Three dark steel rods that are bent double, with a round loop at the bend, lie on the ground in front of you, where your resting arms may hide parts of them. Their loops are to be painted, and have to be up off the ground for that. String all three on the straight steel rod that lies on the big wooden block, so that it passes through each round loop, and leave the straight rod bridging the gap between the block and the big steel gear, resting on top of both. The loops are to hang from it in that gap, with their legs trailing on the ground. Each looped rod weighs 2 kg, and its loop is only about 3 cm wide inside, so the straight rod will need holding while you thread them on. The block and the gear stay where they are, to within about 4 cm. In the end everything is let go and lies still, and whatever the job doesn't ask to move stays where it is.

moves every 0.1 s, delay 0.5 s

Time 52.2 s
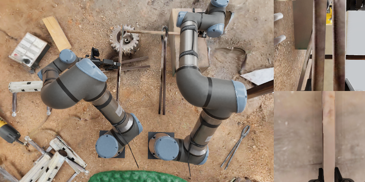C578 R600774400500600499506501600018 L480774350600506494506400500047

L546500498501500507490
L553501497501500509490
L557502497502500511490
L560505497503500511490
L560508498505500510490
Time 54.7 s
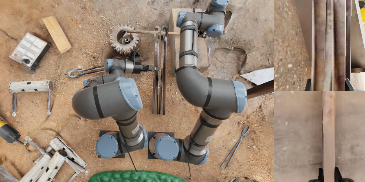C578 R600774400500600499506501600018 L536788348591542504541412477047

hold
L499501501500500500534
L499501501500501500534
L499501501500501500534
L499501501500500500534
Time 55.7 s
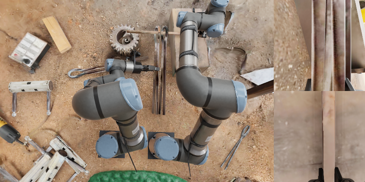C578 R600774400500600499506501600019 L536788348591542505542412476047

hold
hold
hold
hold
hold
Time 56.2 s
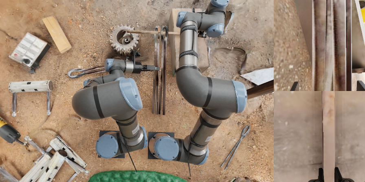C578 R600774400500600499506501600018 L535788349591542505542413476082

L497498500
L493496500
L483492500499499501500
L474488500
L462487501495495504500
L453487502491492506500
L446491505484486509500
L442495508479481512500
L441499510474476514500
L440503511472472516500
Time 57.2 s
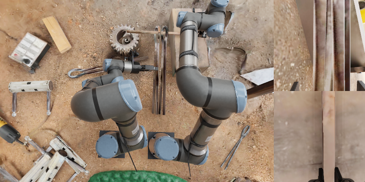C578 R600774400500600499506501600018 L532787348590542505542412477082

L440505512471469517500
L440506512471467518500
L440507512471466519500
L440507511471465519500
L441507511472463519500
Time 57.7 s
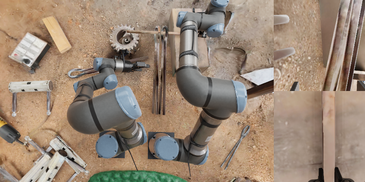C578 R600774400500600499506501600018 L517785350585552510553415499082

L441507511473463519500
L442507510475462519500
L443507509476462519500
L445507508477462519500
L447507507478462519500
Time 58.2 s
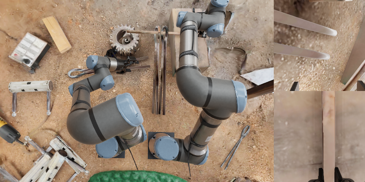C578 R600774400500600499506501600018 L499787354568571517561432542082

L448507506479462519500
L448508506480462520500
L449509505481462520500
L449509504482462520500
L452511503483463519500
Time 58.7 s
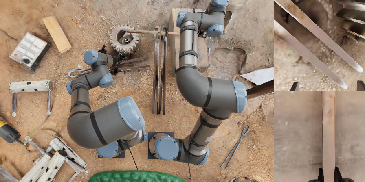C578 R600774400500600499506501600018 L482790357545588517547460579082

L454513502485464519500
L461520502487469516500
L468527502490475514500
L478533501493483509500
L486538501496489506500
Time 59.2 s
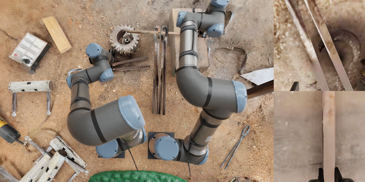C578 R600774400500600499506501600018 L467792358520597511517486597082

L492533501498494504500
L496528501499497502500
L498520500
L499512500
L500507500
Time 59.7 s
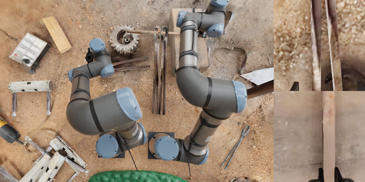C578 R600774400500600499506501600018 L456799359502600501488499599082

L500503499
hold
hold
hold
hold
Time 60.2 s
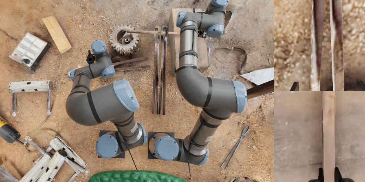C578 R600774400500600499506501600018 L454806359500600500485500599082

hold
L500501501
hold
L501504501
L501506502
L501509502
L501513502
L501513501
L501512500
L501508500500500500460
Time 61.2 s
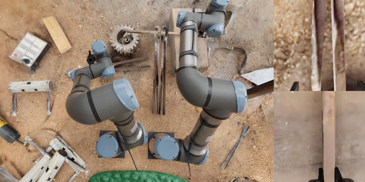C578 R600774400500600499506501600018 L455807359500600500485500599082

L501504500500500500460
L500501500500500500460
L500499500
L500498500500500500460
L500497499500500500460
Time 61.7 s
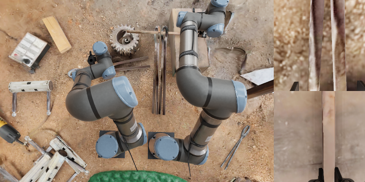C578 R600774400500600499506501600018 L455811360500600500485500599082

L500500500
hold
L500501501
L500501501500500500514
L500499501500500500460
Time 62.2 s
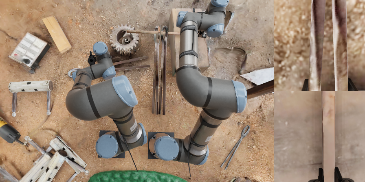C578 R600774400500600499506501600018 L455811360500600500485500599055

L500498501500500500460
L500495501500500500460
L500492500
L500489500500500500460
L499486501501500500460
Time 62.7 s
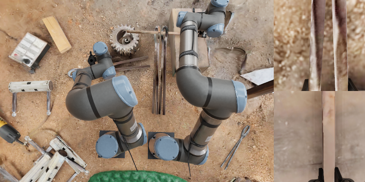C578 R600774400500600499506501600018 L455811360500600500485500599055

L499486503501500500460
L499487503501500500460
L499490503
L499492503
L499494503
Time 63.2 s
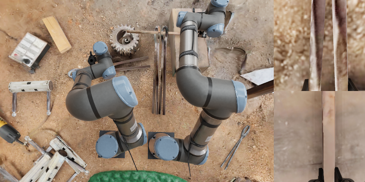C578 R600774400500600499506501600018 L455811359500600499485501599055

L499495503
L499496503
L499497502
L499498501
hold
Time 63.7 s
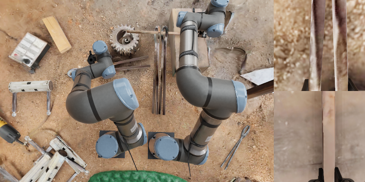C578 R600774400500600499506501600018 L455808359500600499485501599055

hold
hold
hold
hold
L500499500
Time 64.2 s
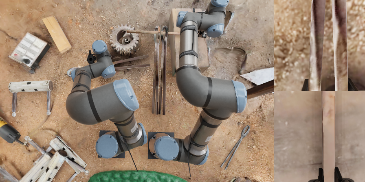C578 R600774400500600499506501600018 L455807360500600500485500599055

L500496500
L499490501500502500490
L497484502500505500490
L494477504500511500490
L491472506500517500490
L488469509500526500490
L485467511501533500490
L485466511502539500490
L486465511503543500490
L489464509505545499490
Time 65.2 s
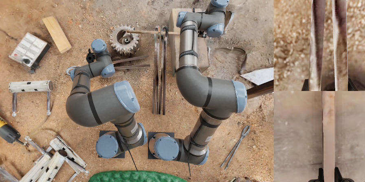C578 R600774400500600499506501600018 L454804360500600500489500599055

L492463507506546498490
L496463504508545495490
L499464501510545493490
L503466497513543490490
L505468493515542487490
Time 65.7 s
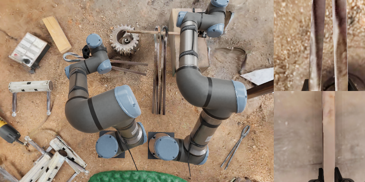C578 R600774400500600499506501600018 L450794363500600501523499597055

L509472488516540483490
L512474485517538479490
L515478483518535475490
L517480481518532472490
L519483481517529468490
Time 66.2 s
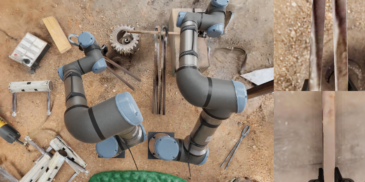C578 R600774400500600499506501600018 L449783364508599508564488576055

L521485481517526465490
L522487482515524463490
L523489484514522461490
L524491486512519459490
L525492489510518458490
